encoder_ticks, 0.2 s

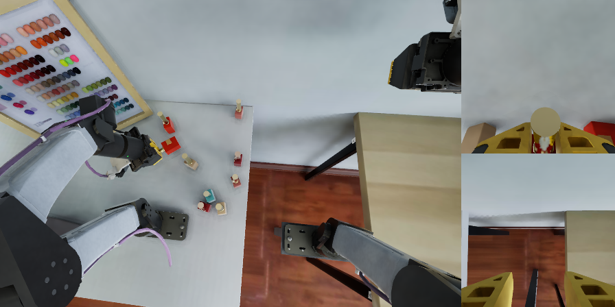R joints -13 78 99 -83 -7 -12, 281 -274 311, 48 1 -88, 1 -100 -1, 34. L joints 21 72 34 -47 19 -106, 195 249 40, 20 -26 -94, 80 60 0, 13. Camera 29 -21 606, 31 9 -95, 10 -99 -6
1903,2932,3171,1106,1969,1913,34,2292,2863,2432,1516,2261,839,13

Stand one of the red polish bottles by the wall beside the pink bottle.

1903,2932,3171,1106,1969,1913,34,2227,2853,2542,1360,2189,899,0
